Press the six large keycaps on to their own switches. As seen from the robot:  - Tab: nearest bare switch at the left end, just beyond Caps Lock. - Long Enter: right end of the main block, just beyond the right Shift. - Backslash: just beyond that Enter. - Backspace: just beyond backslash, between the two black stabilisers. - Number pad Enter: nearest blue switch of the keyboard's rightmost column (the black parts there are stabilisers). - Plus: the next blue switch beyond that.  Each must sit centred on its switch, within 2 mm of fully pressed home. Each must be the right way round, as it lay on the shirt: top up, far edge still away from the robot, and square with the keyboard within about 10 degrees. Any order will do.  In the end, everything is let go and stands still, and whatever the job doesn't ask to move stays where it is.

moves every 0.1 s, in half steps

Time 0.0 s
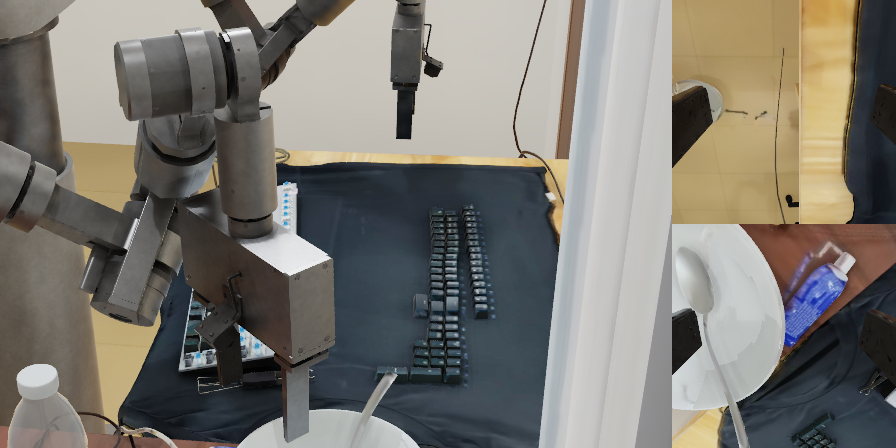C528 R489649446502600501438500578094e460623492 L531665653499600500490500401094e477638665

R507500511500496500460
R515500526500490500460 L498504500
R524500545500462500460 L498504500
R531502559500436500472e484520500
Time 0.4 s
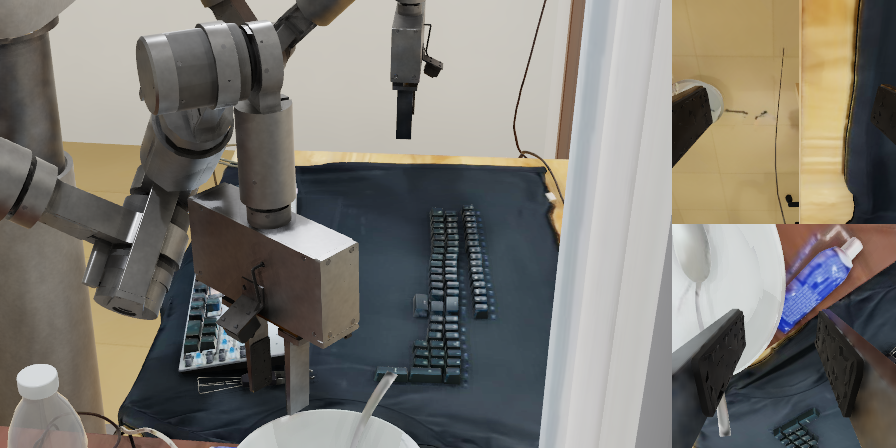C528 R493649452502600502424501564035e460623494 L531665653499600500490500401094e477638665

R538506566500424500486e483524494
R538512566498418500500
R541514570498418500500
R541514572500418500500
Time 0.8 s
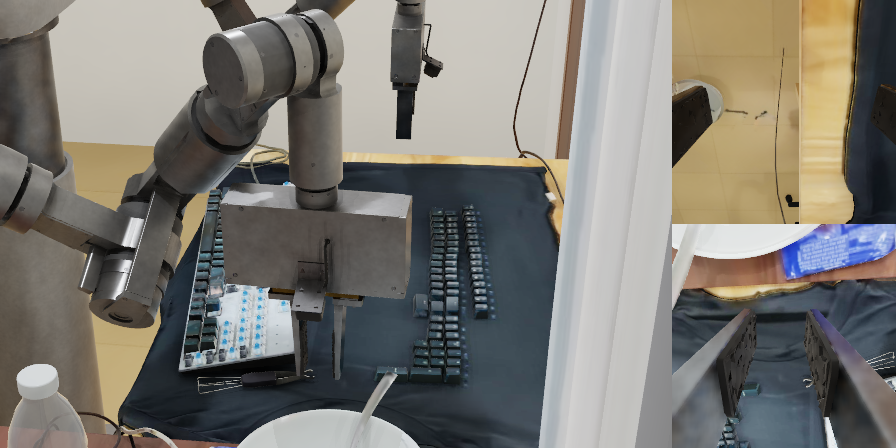C528 R502651465501600501400501509027e457625494 L531665653499600500490500401094e477638665

R543514571500416500500e495510493
R545516569500416500500e498512484
R540518566498416500500
R541516570500416498500
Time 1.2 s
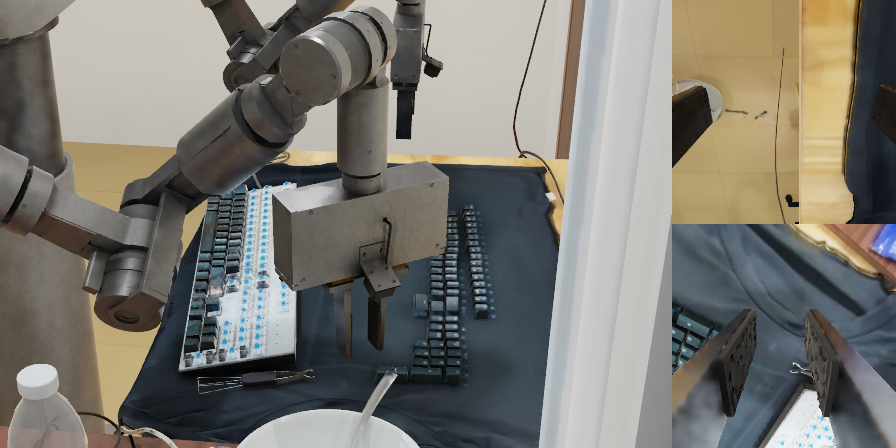C528 R512654479500600501415501448027e458626493 L531665653499600500490500401094e477638665

R541518568500418500500
R542518565498418500500e512498480
R540520566498416498500e515498476
R538524562498416500500
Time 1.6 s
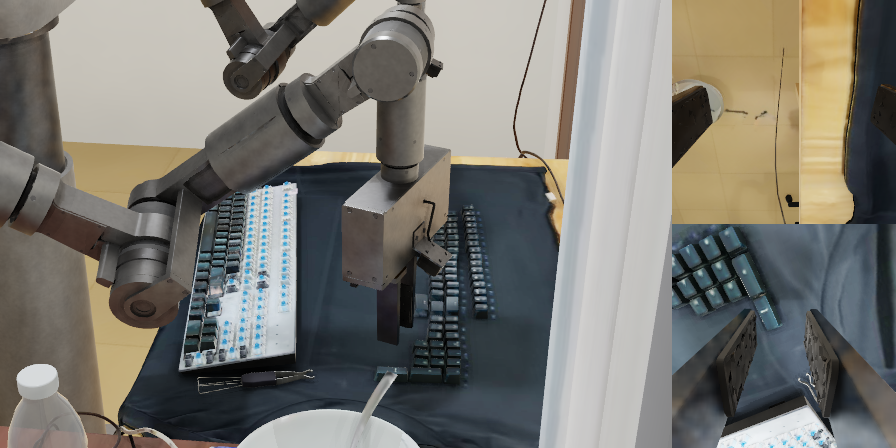C528 R522659493500600500462500408027e460625490 L531665653499600500490500401094e477638665

R524530549500432500500
R512534535500448500500
R502530516500474500500
R495520505e495514478
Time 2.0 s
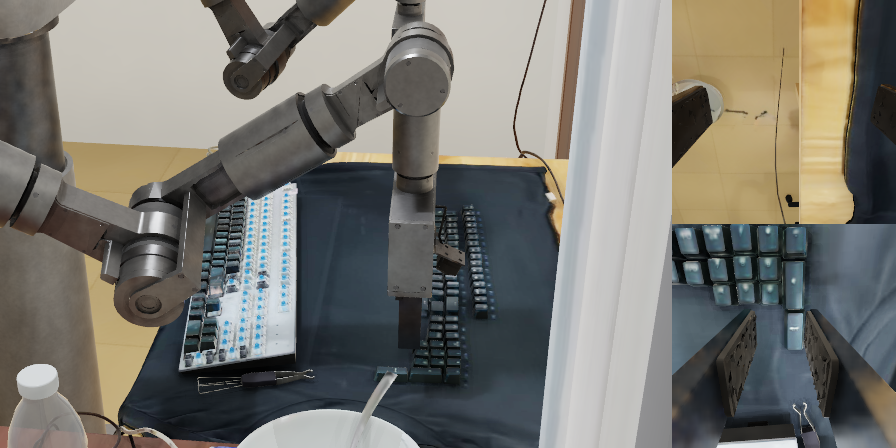C528 R525664498501600500491500400027e460626489 L531665653499600500490500401094e477638665

R492514501e499512476
R494510501
R495504505
R495502505
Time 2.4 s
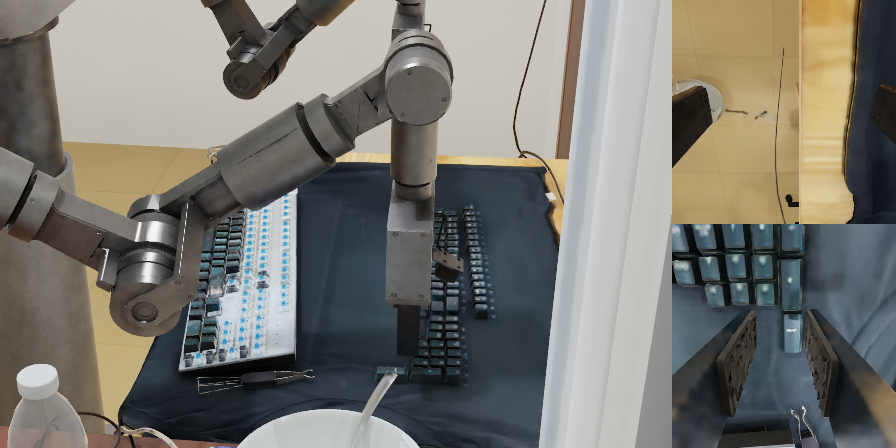C528 R525666497501600500491500400027e460627486 L531665653499600500490500401094e477638665

R495502505
R495500507
R497500506
R497502506
R495502507
R495500505
R497500504
R497500506
R495500507
R495502505
R497502504
R497500506
R487506506
R480512502
R480516502
R482516504
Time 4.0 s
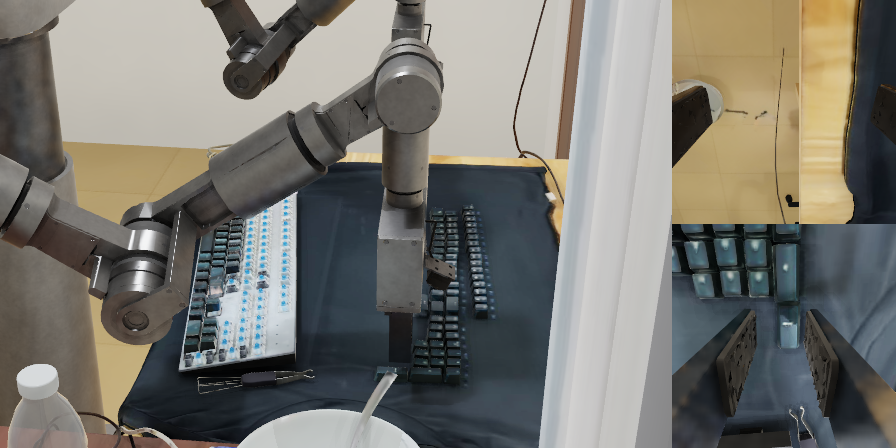C528 R522668497501600500490500400027e458629485 L531665653499600500490500401094e477638665

R486518504498498502500e494512485
R490518501e496512480
R492514499
R493510505
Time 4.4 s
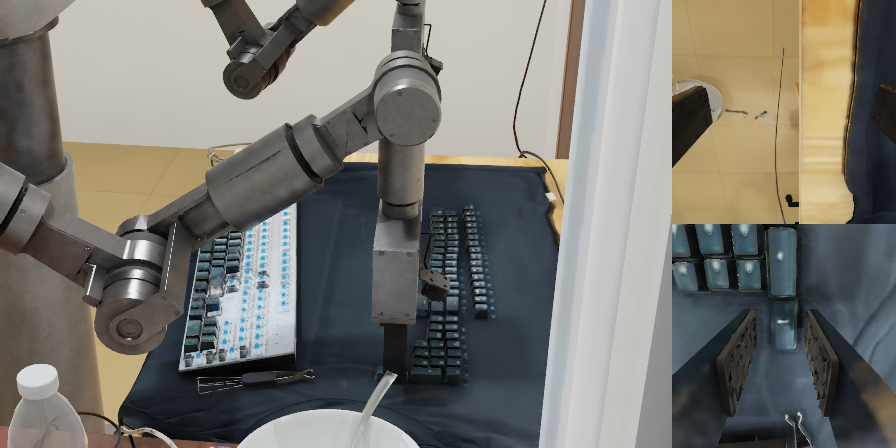C528 R521671496500600499491499400027e457631483 L531665653499600500490500401094e477638665

R495506507
R495502505
R495500505
R495500507
R497500506
R497502506
R495502507
R495500507
R495500505
R495502505
R495502507
R497500506
R495500507
R495502507
R495502505
R495504505
R493508505
R491510505
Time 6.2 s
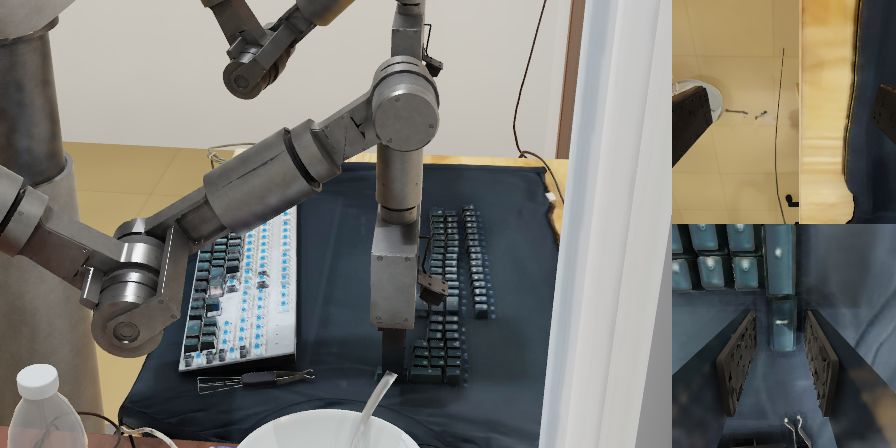C528 R521672496500600499491499400027e456632482 L531665653499600500490500401094e477638665

R493510505e496508486
R495508505e498506484
R494506503
R495504505
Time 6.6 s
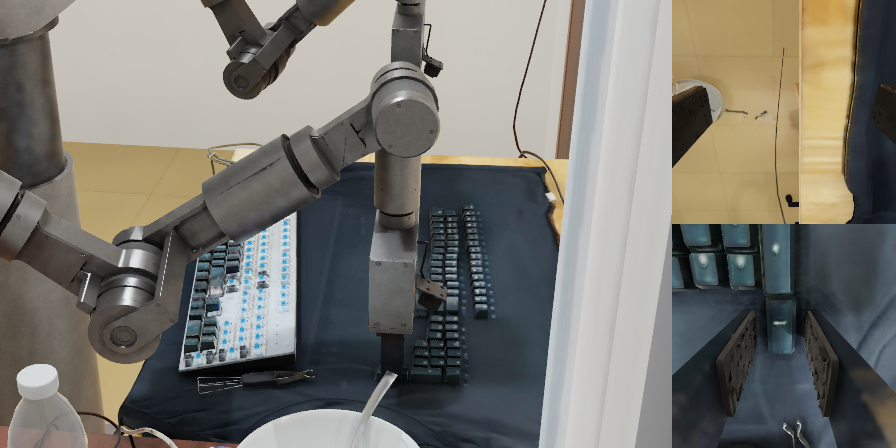C528 R520673496500600500491500400027e456633480 L531665653499600500490500401094e477638665

R495504505500498500495
R495504505500498500495
R495502507500498500494
R495500507500498500494e501502492
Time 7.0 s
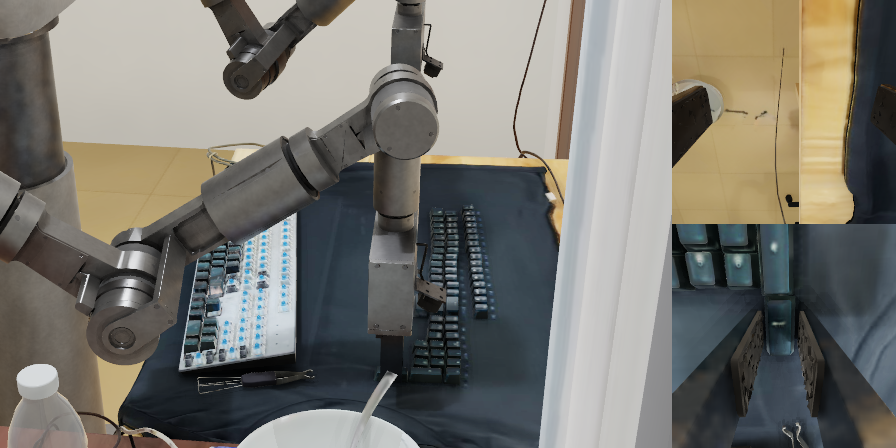C528 R520674496500600499491499400018e456633480 L531665653499600500490500401094e477638665

R495502507500498500494e501502492
R495502505500498502494
R495500507500498502495
R497500506500498500495
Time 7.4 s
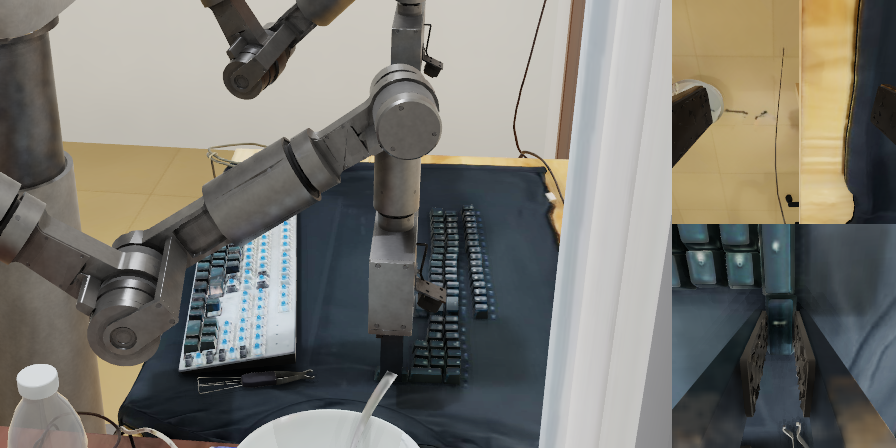C528 R520674496500600499491499400014e456633479 L531665653499600500490500401094e477638665

R495502505500498500495
R495502505500498500507
R495500507
R495500507
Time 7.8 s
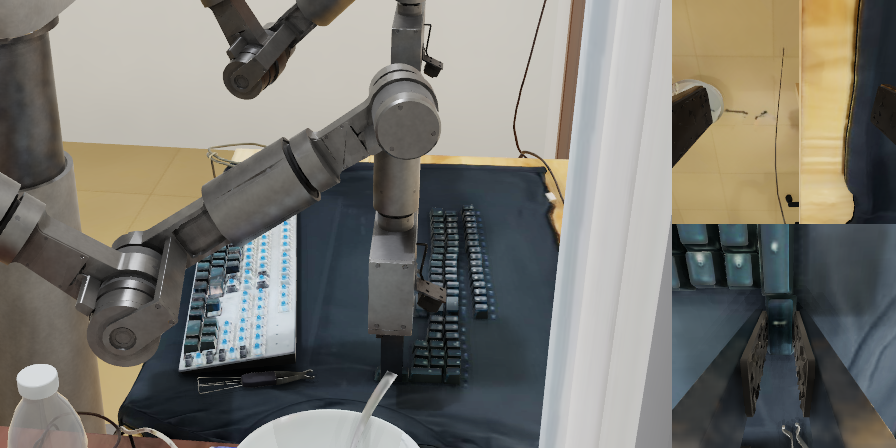C528 R520674495500600499491499400014e456633478 L531665653499600500490500401094e477638665

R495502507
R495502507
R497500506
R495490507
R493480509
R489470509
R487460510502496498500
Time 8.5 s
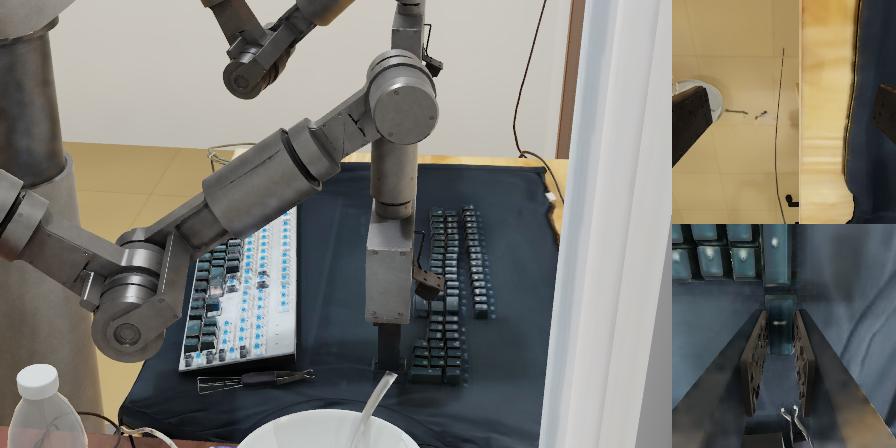C528 R519669495500600499491499400012e457633479 L531665653499600500490500401094e477638665

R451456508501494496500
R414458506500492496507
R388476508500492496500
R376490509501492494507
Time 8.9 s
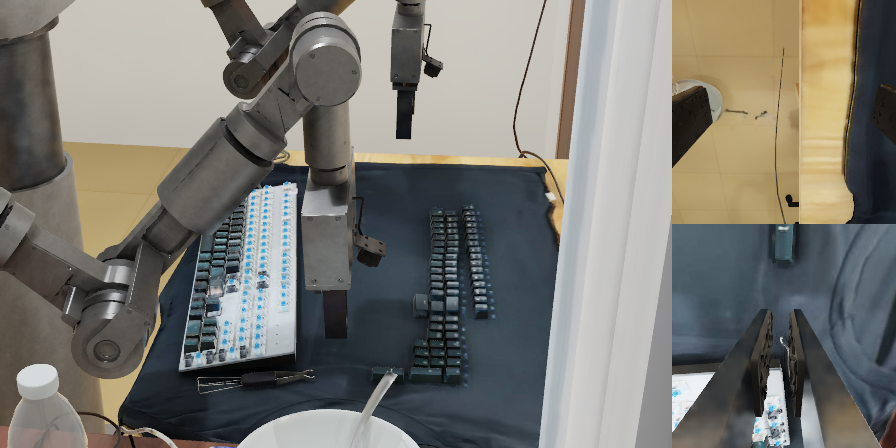C528 R502661496505600500496500400008e451637479 L531665653499600500490500401094e477638665

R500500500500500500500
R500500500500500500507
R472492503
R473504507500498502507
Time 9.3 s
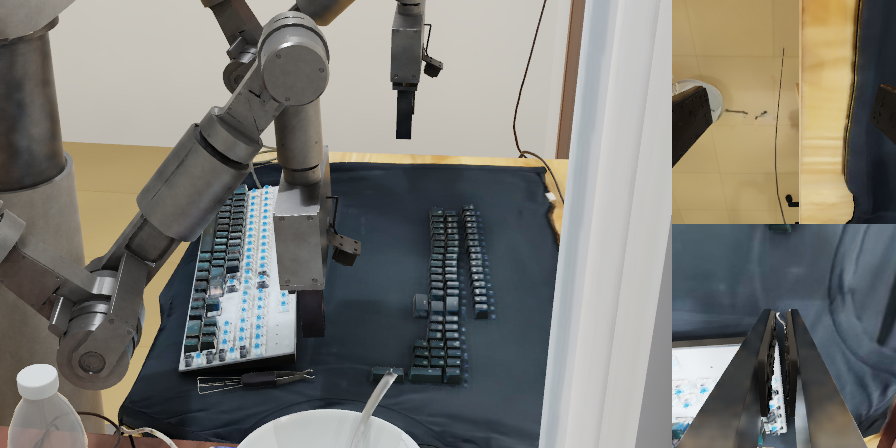C528 R499661496506600500496500400004e448640478 L531665653499600500490500401094e477638665

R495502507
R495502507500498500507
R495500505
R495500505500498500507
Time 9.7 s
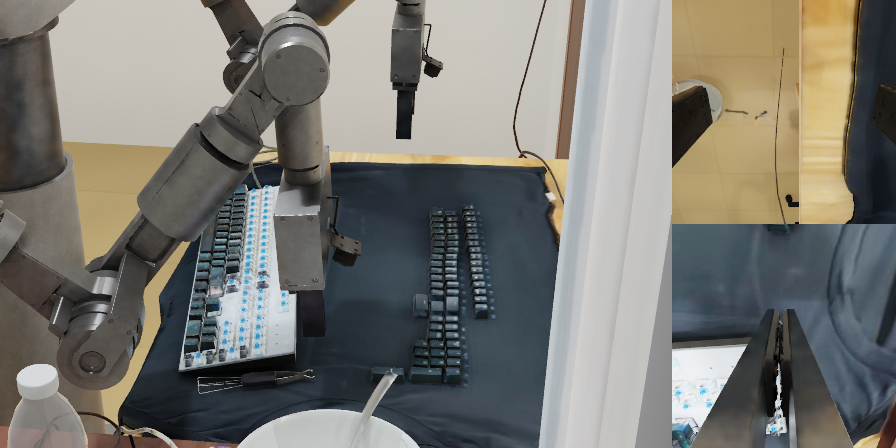C528 R499661496506600500495500400000e449640478 L531665653499600500490500401094e477638665

R495500505
R495500507
R495502507
R496502502
R496500502
R497500504
R511500505500498500526
R527498505500500500526
R545498507500502502510
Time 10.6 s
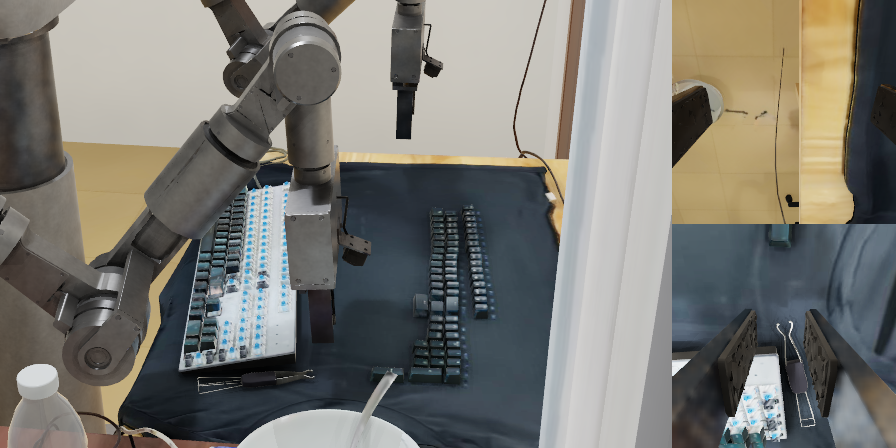C528 R503661496505600499495500400026e451638478 L531665653499600500490500401094e477638665

R559498507500502504500
R577508505501504506500
R587520505501504508500
R553534504
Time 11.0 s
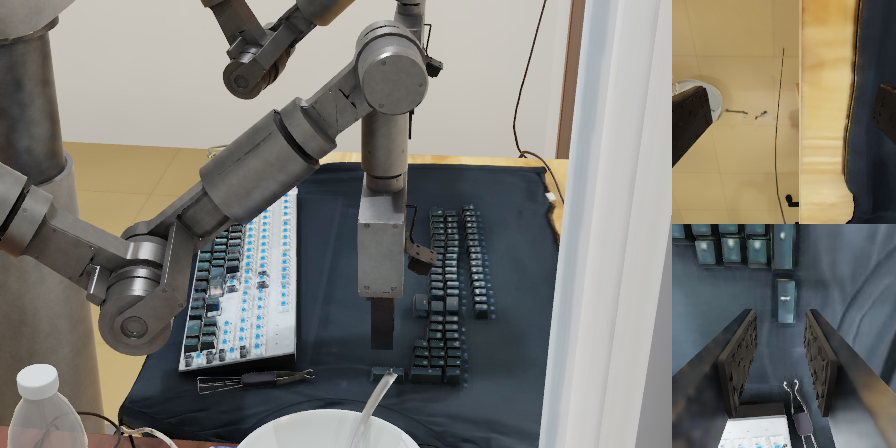C528 R519664496501600500493500400026e459631479 L531665653499600500490500401094e477638665

R516544500500502502500
R500538502
R497524504
R496514502e499506488
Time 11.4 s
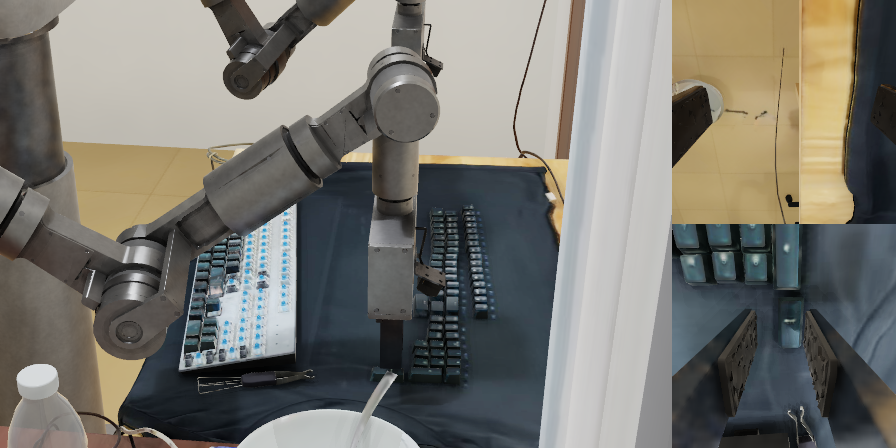C528 R520670497501600500491500400026e457632479 L531665653499600500490500401094e477638665

R496510502e500504486
R496506502
R497502504
hold
R499500504
R499500504
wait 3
R496506499500494500500
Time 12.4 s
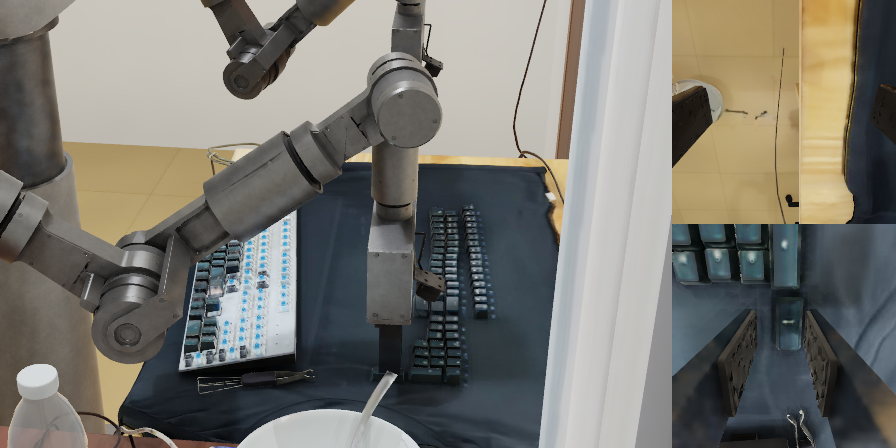C528 R520671497500600500492500400026e457633477 L531665653499600500490500401094e477638665

R496510497500486502500
R497510494500490502500
R497508494
R498508496
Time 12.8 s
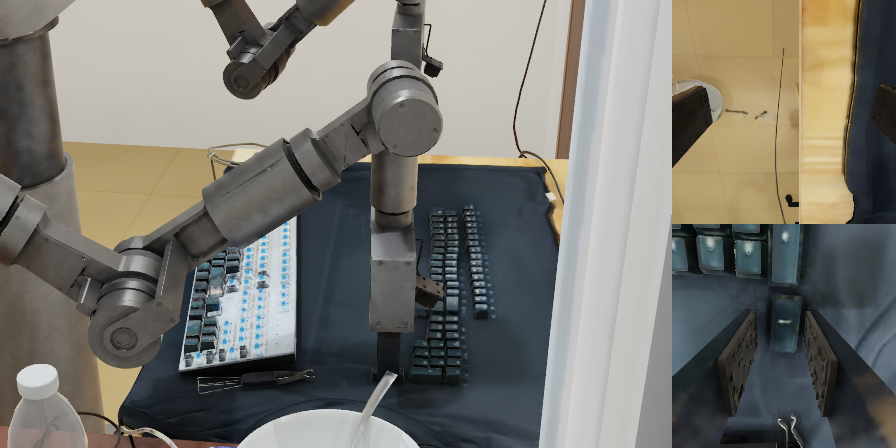C528 R519673496500600500498500400026e457633476 L531665653499600500490500401094e477638665

R498508496
R498504498
R500504498
R500502500500500500495
